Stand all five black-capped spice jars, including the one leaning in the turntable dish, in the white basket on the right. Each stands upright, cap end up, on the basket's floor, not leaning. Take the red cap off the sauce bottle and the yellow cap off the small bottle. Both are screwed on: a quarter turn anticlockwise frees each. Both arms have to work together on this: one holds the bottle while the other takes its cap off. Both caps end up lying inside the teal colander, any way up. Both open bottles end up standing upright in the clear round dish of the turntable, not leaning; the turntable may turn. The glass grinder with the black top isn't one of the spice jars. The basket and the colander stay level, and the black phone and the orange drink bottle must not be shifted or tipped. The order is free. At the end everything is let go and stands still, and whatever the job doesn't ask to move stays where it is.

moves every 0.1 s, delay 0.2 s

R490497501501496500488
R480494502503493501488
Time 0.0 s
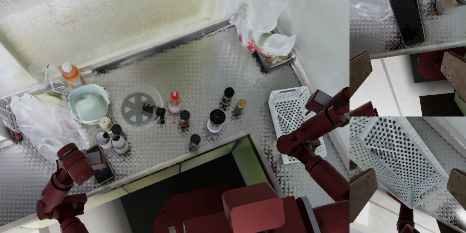C573 R631827347499600500584501446074e597810318 L428829301499600499598501522074e400811267

R468493503504489501500
R459493503505485501500
R451497503506482502500e482505479
R445500504506481502500e486510477
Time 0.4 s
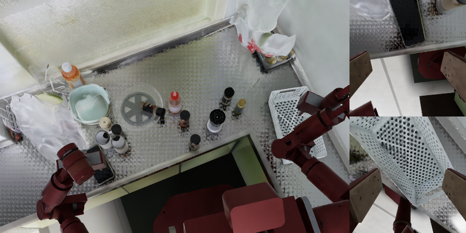C573 R621825348498600505591504458063e592809314 L428829301499600499598501522074e400811267

R444503502506481501500
R442504500507480501500
R443504496506480501500
R444504493506480501500
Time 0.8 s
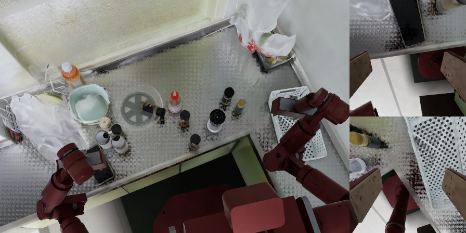C573 R597824349494599515599508487063e586812305 L428829301499600499598501522074e400811267

R445505489506480501500
R446505486506480501500
R447505482506480501500
R449504479506480501500
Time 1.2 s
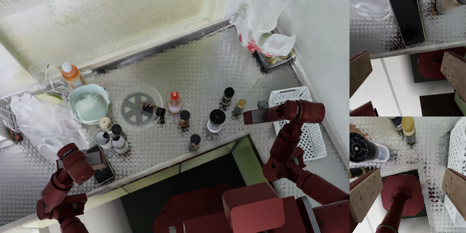C573 R572826346487597522598509518063e586819298 L428829301499600499598501522074e400811267

R449505476507480501500
R450507475507481501500
R451511477506480500500e506508498
R454515479506481500500e506507498
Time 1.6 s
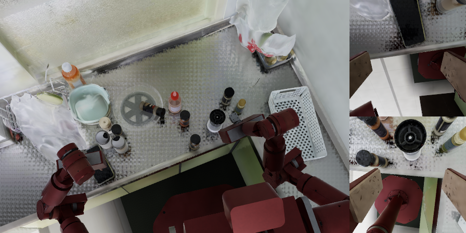C573 R549828337478594527588506548063e587823294 L428829301499600499598501522074e400811267

R464519487505484501500
R472522494504487501500
R481518497502491500500
R489513499501494500500e512503515
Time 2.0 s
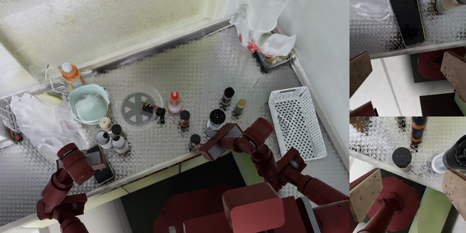C573 R530834329470591529572501570063e589826292 L428829301499600499598501522074e400811267

R495507500e511501516
R501502502
hold
hold
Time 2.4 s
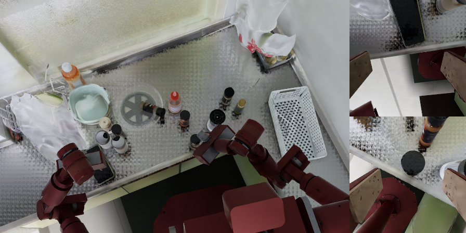C573 R526839328468590529566500575063e593828294 L428829301499600499598501522074e400811267

R499508503
R496516505
R494522507
R493526509e513505510
R493526508e514503513
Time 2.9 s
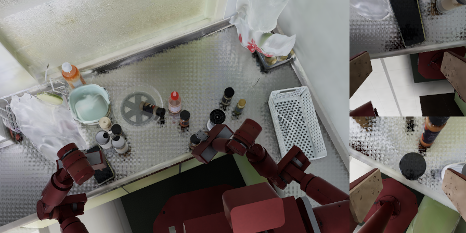C573 R524843330467590529566500575063e594829294 L428829301499600499598501522074e400811267

R494523509
R495517506
R496512504
R499507502500500500460e504499507
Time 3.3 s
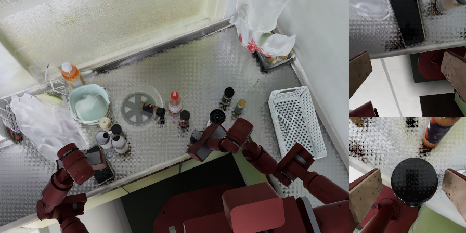C573 R521853333467590529566500575063e598831296 L428829301499600499598501522074e400811267

R500502500500500500460e504499508
R501500501499500500462
R501500500499501500462
R500500500500501500462
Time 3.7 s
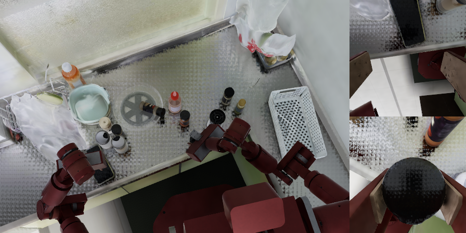C573 R520856334467590528565500576038e600831297 L428829301499600499598501522074e400811267

hold
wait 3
R504489500
R507478500
R513467501500501500490
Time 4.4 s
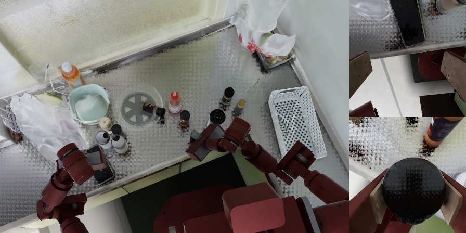C573 R521855334468590528566500575038e600831298 L428829301499600499598501522074e400811267

R519460500500503500490
R534463503500509500490
R548469506500513500490
R557478510501515500490
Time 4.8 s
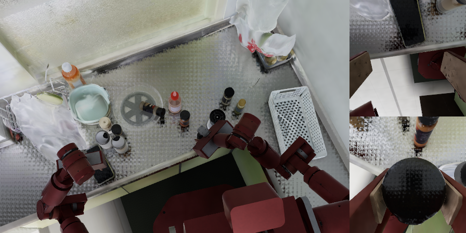C573 R528841334469591529569500572038e599828302 L428829301499600499598501522074e400811267

R559488510500516500490
R559493513500516500490
R558494516500516500490
R558495522500516500490
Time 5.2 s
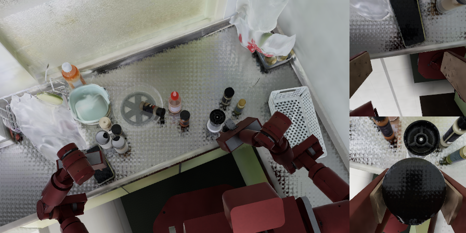C573 R552832338476590536583500555038e605828307 L428829301499600499598501522074e400811267

R557496525500516499490
R555496528500516500490
R553497530500516500490e524501508
R553498534500516500490e523500506
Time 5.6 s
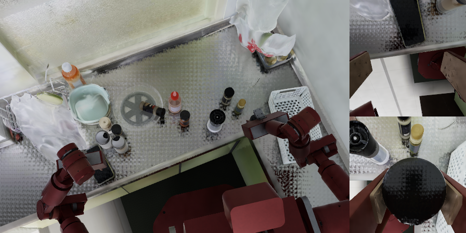C573 R577831348486591540594500533038e617829313 L428829301499600499598501522074e400811267

R551499535500517500490
R551502535500516500490
R550505536500516500490
R546518533500515499490
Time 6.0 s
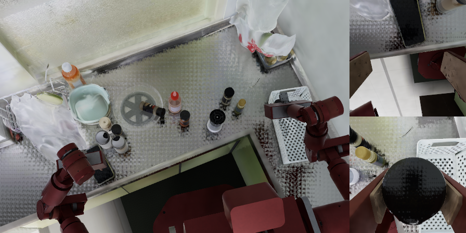C573 R599830362496590542600500510038e628829316 L428829301499600499598501522074e400811267

R542529530500513500490e518514484
R527538517500507500490e510519474
R513542507500503500490
R505536501
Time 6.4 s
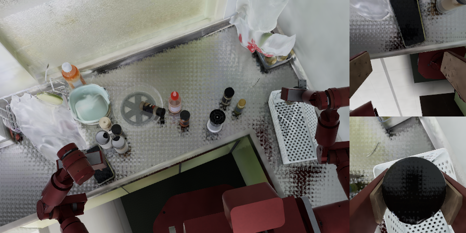C573 R617839376504590543599500489038e637832314 L428829301499600499598501522074e400811267

R501527500
R500519500
R500514499
R500506500
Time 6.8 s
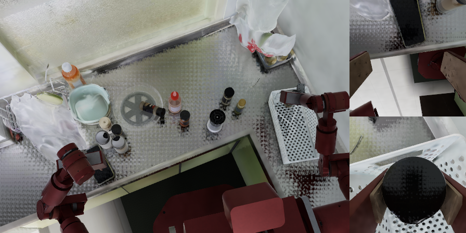C573 R620852377505590543599500488038e640838304 L428829301499600499598501522074e400811267

hold
hold
hold
R500501500500500500515 L505494507503498501479
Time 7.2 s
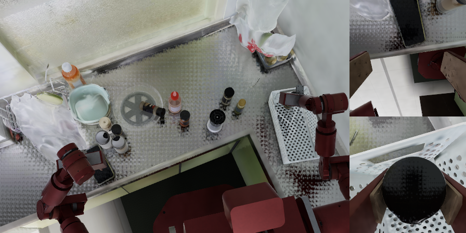C573 R620855377505590542599500488038e640839302 L428829301499600499598501522074e401811267

R500500500500500500515 L509489514506496502479
R500490495500500500509 L516495524508495503493e498485511
R499480490 L522502533510493503500e499485511
R490469486500497500500 L526504540511492504500
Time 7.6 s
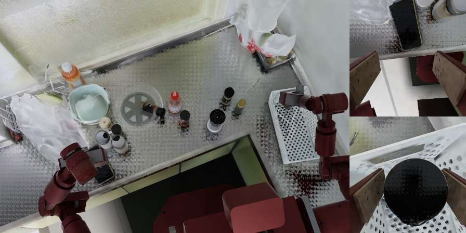C573 R620854377505590542599500488054e640839303 L431827305497600505597502526055e402809270

R482463483500494500500 L528504544513491505500
R464468485501490500509 L530503545513491505500
R450476487501487500509 L529502544513491504500
R444487490500486500500 L519510535511493504500
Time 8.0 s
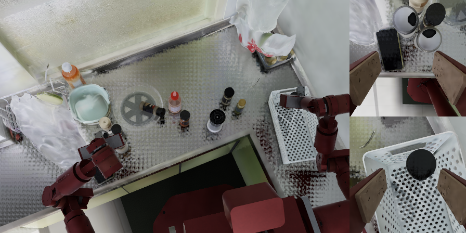C573 R614842371503591542600500494056e635835309 L442829323489597521592502539054e407806276

R440494494500486500500e459493498 L510520525509494504500
R438497494500486500500e457494493 L505520516506495502500
R439498493500486500500 L501515509504497501500
R439497491500486500500 L500508503
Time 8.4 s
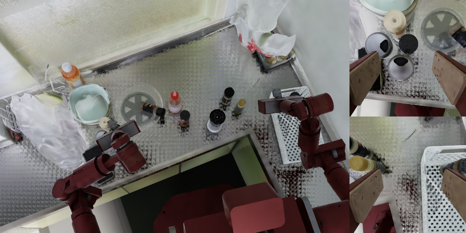C573 R589836367494590542599500515061e621831311 L449834337480592535588501548054e414807281

R439496489500486500500 L500503500
R439495487500486500500
R440494486500486500500
R440493484500486500500
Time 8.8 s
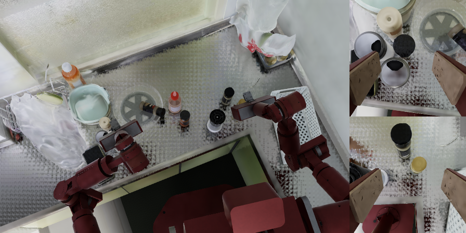C573 R563835362486590540594500535061e607827309 L450837338480591536587500550054e415809279

R441493482500486501500
R443496483500486501500
R442500484500487500500 Le504505499
R452509490500489500500 Le505505499
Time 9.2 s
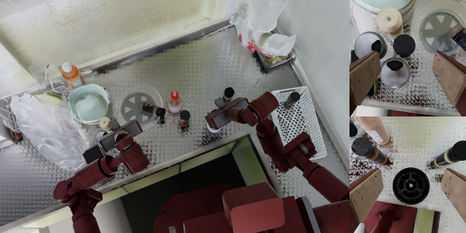C573 R538833356477590536585500553061e595822306 L450837338480591536587500550054e415809279

R462515495500491500500
R475514498500494500500
R483512500500496500500e501498504
R492507500e503499506
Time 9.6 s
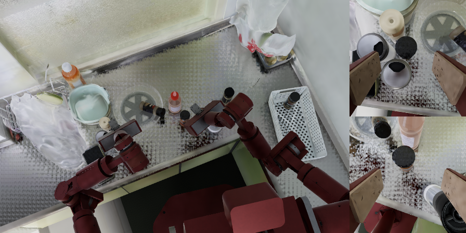C573 R519837352472591532575500566061e587818304 L449837338479591537586500550054e415810279

hold
hold
hold
R498507504 L498508503500500500494
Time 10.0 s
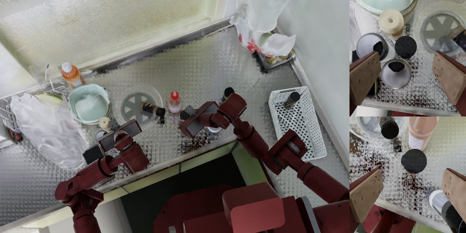C573 R515840351471591531573500568061e587817304 L449837338479591537586500550054e415810279

R496514508 L497516505500500500494
R495521509 L495522506
R494525510 L495526508
R494524509 L495522507
R493522508 L495518506
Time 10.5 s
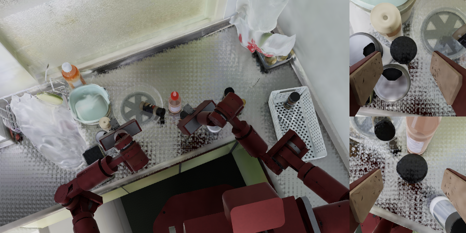C573 R513846355471590531574500568061e588818304 L449844341480591537587499550050e414813276

R495517506e504501504 L496517507
R496512504e505501505 L496517507
R498506502 L497514505
L497512504
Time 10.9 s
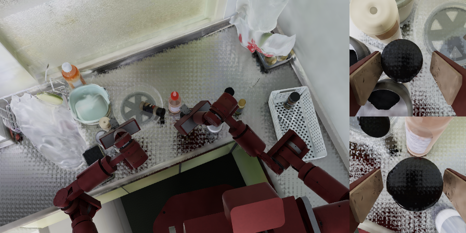C573 R511855358471591531573500568061e589819304 L447852344480591537587499550050e413815273

R500500500500500500460 L498506502500500500460
R500500500500500500460 L500502500500500500460
R500500500500500500462 L500500500500500500463
R500500500500500500462 L500500500500500500463
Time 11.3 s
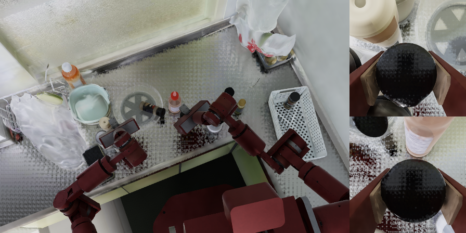C573 R511856358471591531573500568038e589819305 L446856345479591537586499550038e413816272

R500500500500500500462 L501500500500500500463
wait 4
R503490501501502501490 L500491500
R505479501502505502490 L499481500
R510467504502509503490 L500470501
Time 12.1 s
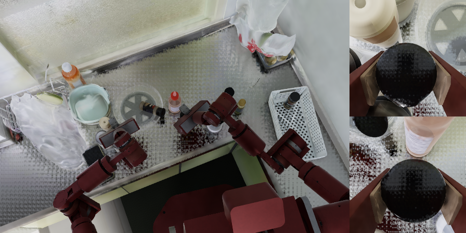C573 R511855358471590531574500568038e589818305 L445856345479591536586500550038e413815273

R514459505503511504490 L500463501
R525459511503514504490 L501458501
R537461517503517504490 L500457501
R545468523503519504490 L504457500501502500490
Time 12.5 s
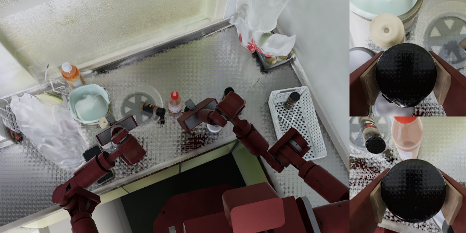C573 R516841360472588539583502556038e590818307 L445843345479591536586500551038e413810277

R548477525502519504490 L509458499
R552483525501519503490 L530480497500509500490
R553487525501518502490 L549500494500515500490
R555491521501518502490 L555511492500516500490
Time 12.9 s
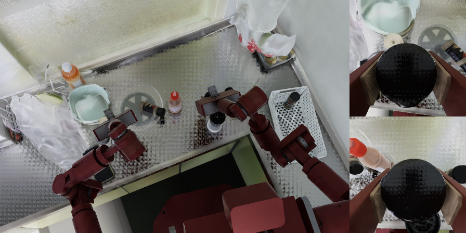C573 R536828369479585549595506531038e595818312 L448826345480591537588500547038e416803285

R557493518501519502490 L556514492500516500490
R558496511500519501490 L556512491500516500490
R560499505499519501490 L557509492500516500490
R559502496499518501490e514512495 L557507492500516500490
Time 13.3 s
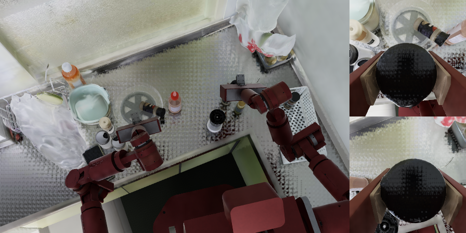C573 R559824378491584554600509503038e603819316 L472830342489591541597500525038e426805288

R560504490498519501490e513513492 L559505491500516500490
R556508482497519501490 L550518493500516500490
R555510478497519500490 L543531494500516500490
R553512473496519499490 L524538496500510500490
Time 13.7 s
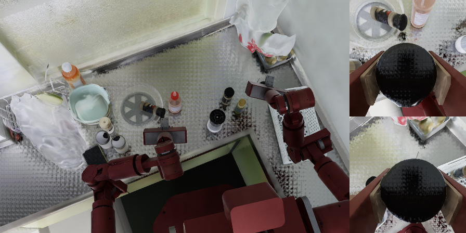C573 R585825376505585553596510475038e610824315 L497834338500590543600500500038e438806291

R550513470496518500490e510515485 L508539498500505500490
R549515468496518500490e508516482 L502532499
R549517467495519499490 L500524500
R547522469494518499490 L500517500
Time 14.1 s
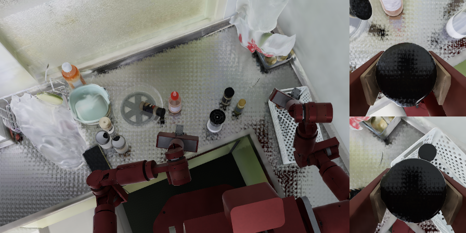C573 R608830364519587545585508448038e617830311 L506849336506591542599500486038e440812287

R543527470493516499490e510518474 L500512499
R529533480495510499490e499520461 L500506500
R514539490498505500490
R505533495
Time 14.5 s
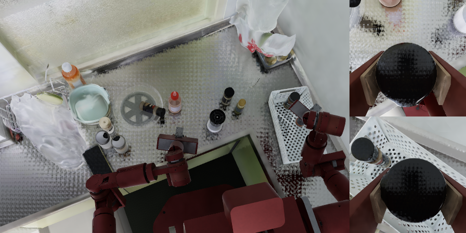C573 R627840352530590531570501429038e623837302 L506855336506591542599500486038e439815285

R501526497
R500518499e495505481
R500513499e495503486
R500507499
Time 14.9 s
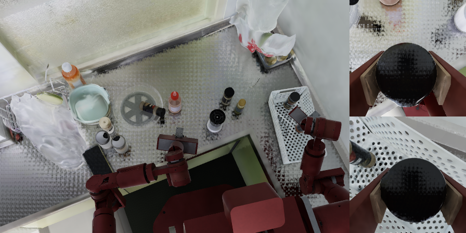C573 R629852350531590530568501427038e623843289 L506856336506591542599500486038e439815285

hold
hold
hold
R500500500500500500515 L500500500500500500515
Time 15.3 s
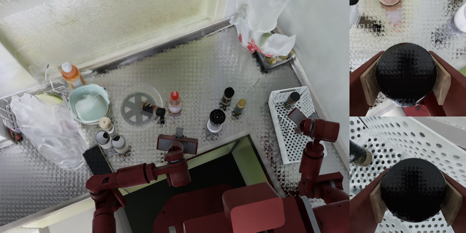C573 R630855350531590529568501427038e622843286 L506856336506591542599500486038e439815285

R500500500500500500515 L500500500500500500515
R500500500500500500509 L500500500500500500508
hold
hold
hold
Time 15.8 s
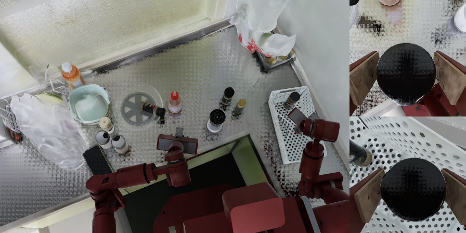C573 R630855350531590529568501427054e622843286 L506856336506591542599500486054e439815285

hold
R496490497 L499490495
R493480494 L499479490
R482473494500494500500 L495467487498502500500
R471470494500489500500 L490460485496504501500
R457476497500482500509e469488506 L474459494493507503500
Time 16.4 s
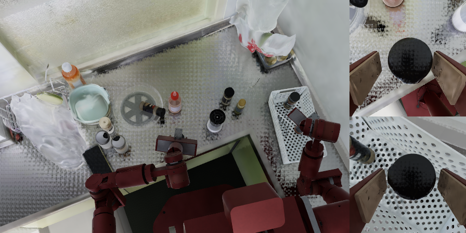C573 R627849348530591529569500428053e620842289 L505850333506591541599500486053e438813286

R446484499500475500509e465490494 L460462502491510504500
R440492498500474501500 L450467510491509503500
R440498499500474501500 L448475514490509503500
R439500498500473500500 L446472513490509504500
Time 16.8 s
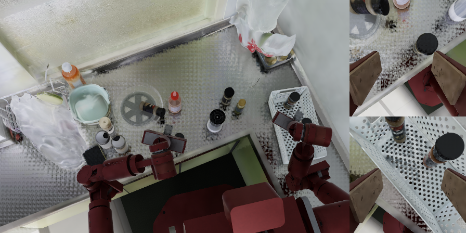C573 R608841347520591537587500451061e609838291 L493834331507595530596502473053e432803291

R440499497501473500500 L449468510490510503500
R441498495500473500500 L451467506491510503500
R441497493500473500500e491494505 L451466503491509503500
R440495490500473500500e493493510 L455477499492507503500
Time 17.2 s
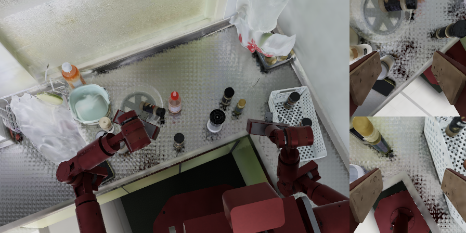C573 R581840346504591542600500491061e601835288 L470821336505599514591502457053e420791293

R443493489500474500500 L460490496493506503500
R442491487500473501500 L469498496495505502500
R443490486500473501500 L479502497497503501500
R443489484501474500500e488485516 L490501498
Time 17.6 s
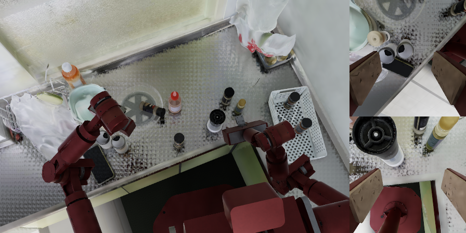C573 R556838341487591540595500531062e596832290 L452814336501600502585500447053e413782292

R442488482501474500500e489483520 L497500499
R444493485500476500500
R446497487500479500500
R454505490500487500500
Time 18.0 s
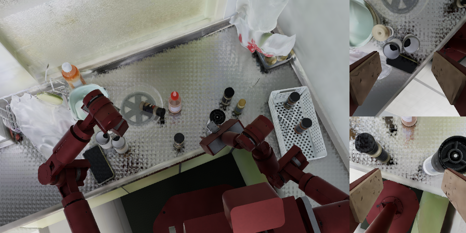C573 R531834334472591532576500565062e590826295 L448814335501600501584500446053e410782290

R464513497501495500500
R475512500
R483510500
R492505500
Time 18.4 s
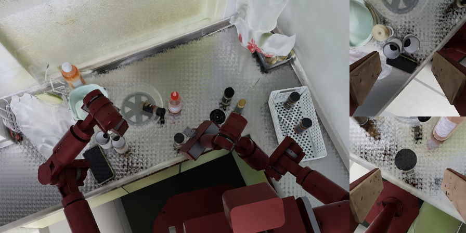C573 R513837331467590527564500577062e587820300 L448814335501600501584500446053e410782290

hold
hold
hold
R499509501
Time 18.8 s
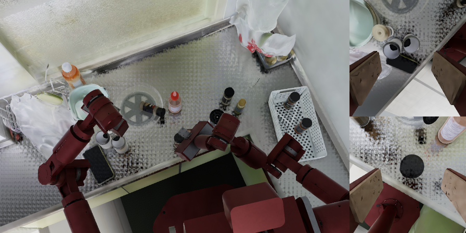C573 R509839331467590527563500577062e587820301 L448814335501600501584500446053e410782290

R498517503
R496523504
R494525506
R493525506
R492524506
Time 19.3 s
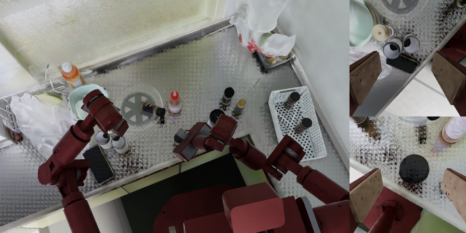C573 R507846332466590527563500577062e588822300 L448814335501600501584500446053e410782290

R494518505
R496512504e503500505
R498505502500500500460e502499506
R500500501500500500460
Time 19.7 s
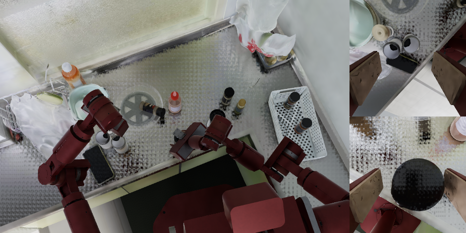C573 R505855334467590527563500577062e589823299 L448814335501600501584500446053e410782290

R500500500500500500463
R500500500500500500463
R500500500500500500463
hold
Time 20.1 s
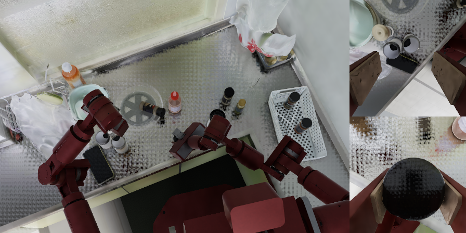C573 R504856335467590527563500577038e590823300 L448814335501600501584500446053e410782290

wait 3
R501489501
R503478502
R506465505
R508455507
R519452512500502500490
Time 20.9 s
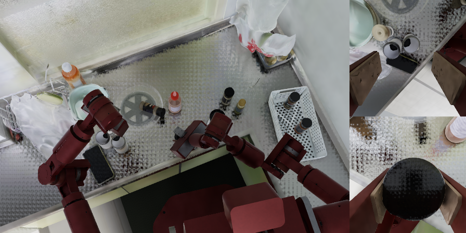C573 R506850336468591527564499577038e589821302 L448814335501600501584500446053e410782290

R527450517500504500490
R536459522500507500490
R544464526500509500490
R549475528500511500490e512497513
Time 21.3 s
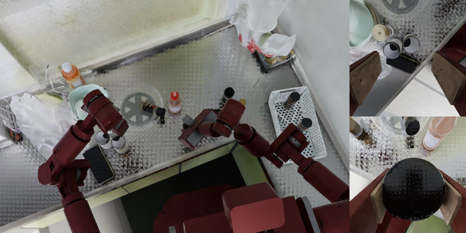C573 R515829341469591528567500574038e588813310 L448814335501600501584500446053e410782290

R551482528500512500490e514502510
R554489527500512500490
R557491526500512500490
R558496522500512500490
